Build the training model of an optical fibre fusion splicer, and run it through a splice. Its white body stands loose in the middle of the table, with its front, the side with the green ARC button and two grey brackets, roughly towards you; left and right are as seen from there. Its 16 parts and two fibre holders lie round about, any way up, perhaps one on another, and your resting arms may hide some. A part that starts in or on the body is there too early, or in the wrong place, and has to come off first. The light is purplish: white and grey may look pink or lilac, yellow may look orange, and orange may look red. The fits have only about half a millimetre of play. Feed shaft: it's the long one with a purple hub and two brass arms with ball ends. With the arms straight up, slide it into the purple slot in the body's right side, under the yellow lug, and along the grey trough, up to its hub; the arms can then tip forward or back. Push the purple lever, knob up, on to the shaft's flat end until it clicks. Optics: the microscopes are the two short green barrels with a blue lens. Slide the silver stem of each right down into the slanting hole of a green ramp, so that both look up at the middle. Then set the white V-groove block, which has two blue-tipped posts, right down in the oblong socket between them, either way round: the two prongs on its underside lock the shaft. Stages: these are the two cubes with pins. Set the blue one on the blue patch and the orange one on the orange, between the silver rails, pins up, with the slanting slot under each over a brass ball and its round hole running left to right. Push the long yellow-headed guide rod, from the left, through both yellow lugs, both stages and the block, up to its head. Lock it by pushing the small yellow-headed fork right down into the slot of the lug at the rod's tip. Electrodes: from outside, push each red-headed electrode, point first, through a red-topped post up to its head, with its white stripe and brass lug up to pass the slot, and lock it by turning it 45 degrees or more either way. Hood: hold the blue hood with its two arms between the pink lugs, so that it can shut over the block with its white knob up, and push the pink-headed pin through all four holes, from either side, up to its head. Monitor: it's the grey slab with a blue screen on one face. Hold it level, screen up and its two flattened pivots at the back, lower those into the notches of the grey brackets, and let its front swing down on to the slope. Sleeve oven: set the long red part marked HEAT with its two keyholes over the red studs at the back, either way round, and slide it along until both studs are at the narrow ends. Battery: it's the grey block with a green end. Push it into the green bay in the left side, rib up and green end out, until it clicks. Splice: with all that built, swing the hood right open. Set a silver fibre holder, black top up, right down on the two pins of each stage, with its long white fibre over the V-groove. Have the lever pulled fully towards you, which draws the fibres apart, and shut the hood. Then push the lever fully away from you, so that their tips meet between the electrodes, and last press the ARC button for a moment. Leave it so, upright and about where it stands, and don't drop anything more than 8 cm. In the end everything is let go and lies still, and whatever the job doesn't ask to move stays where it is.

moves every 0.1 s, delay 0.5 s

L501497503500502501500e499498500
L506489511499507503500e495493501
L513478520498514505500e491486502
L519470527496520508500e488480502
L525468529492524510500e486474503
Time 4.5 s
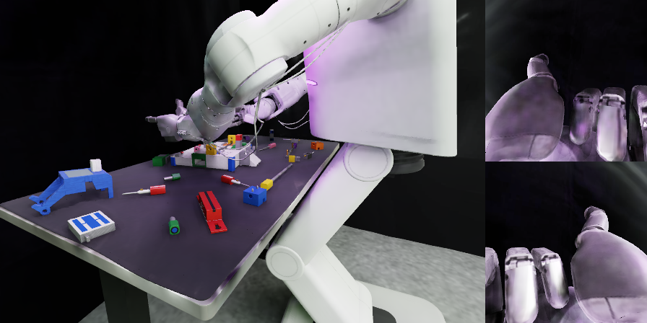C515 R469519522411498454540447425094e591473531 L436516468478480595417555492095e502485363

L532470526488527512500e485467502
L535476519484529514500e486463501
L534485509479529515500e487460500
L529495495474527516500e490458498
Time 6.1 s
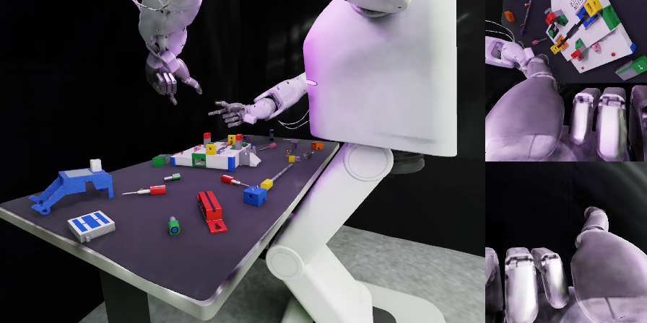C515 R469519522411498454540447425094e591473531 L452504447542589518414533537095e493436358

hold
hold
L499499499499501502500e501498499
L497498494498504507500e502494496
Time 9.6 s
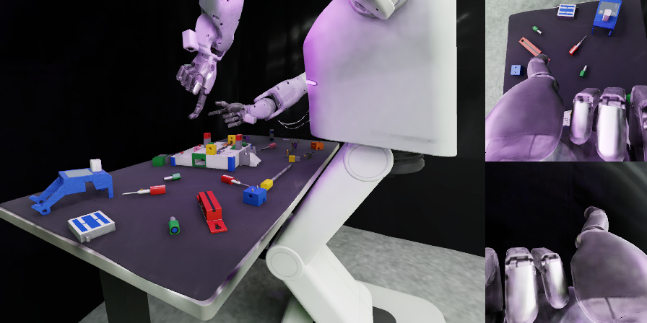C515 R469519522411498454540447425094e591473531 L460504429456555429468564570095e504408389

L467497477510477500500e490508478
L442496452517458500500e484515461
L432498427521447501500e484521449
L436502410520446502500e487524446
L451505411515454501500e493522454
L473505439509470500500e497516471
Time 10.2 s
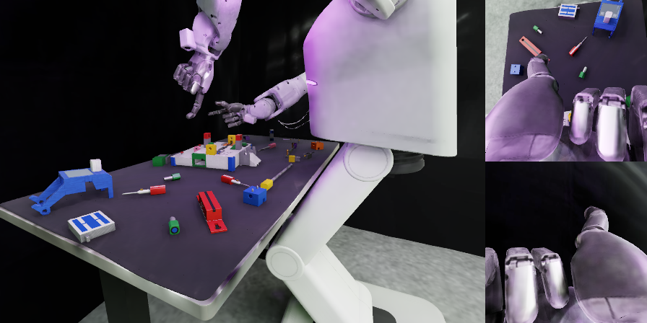C515 R469519522411498454540447425094e591473531 L454504424467560427457559568095e502410383

L492503476503489500500e499506489
L499501496
hold
hold
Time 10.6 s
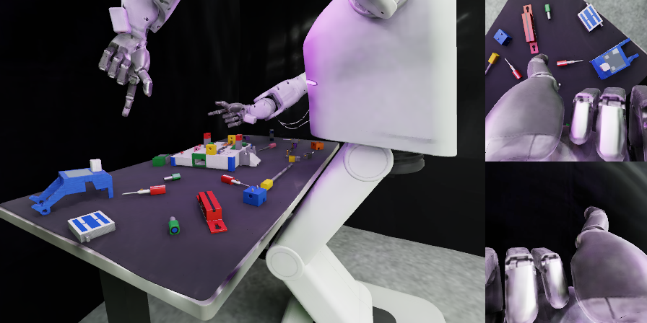C515 R469519522411498454540447425094e591473531 L429504390518580442416542533095e497417367

hold
R499497498501498500500e499498501
R497489492506494502500e497493502
R496480485511489504500e495486504
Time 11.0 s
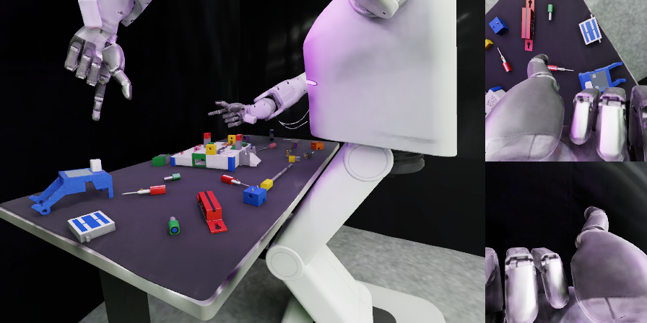C515 R469519522411498454540447425094e591472532 L427505383523581446413542525095e497420361

R496473478516484504500e494478506
R499469474521480504500e494472507
R504470472525476504500e494467507
R510474474528475503500e496462506
R517480480531474501500e498458505
R524487490532474499500e502457504
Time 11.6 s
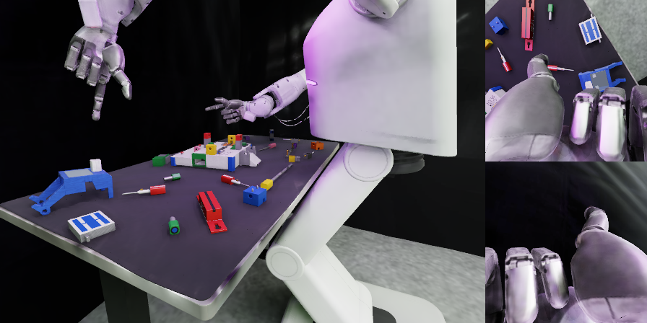C515 R467511516420503440554461426094e590467533 L427505383523581446413542525095e497420361

R529493501533476496500e506456502
R534499513534479494500e509456500
R537501525533482493500e512458499
R540501535531485491500e515461497
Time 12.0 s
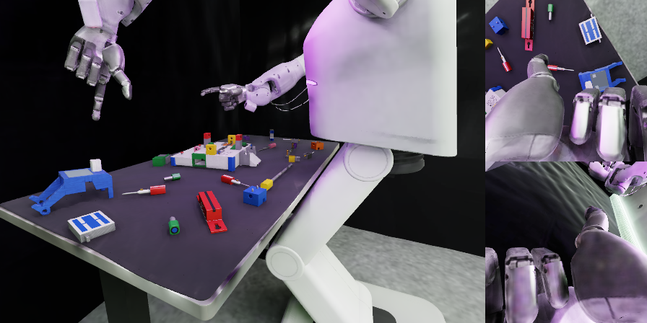C515 R472502504447531421581492442094e588451535 L427505383523581446413542525095e497420361

R539500541529488490500e517466496
R537498543526491490500e517470495
R534496541522494491500e516475495
R528495536517496493500e514481496
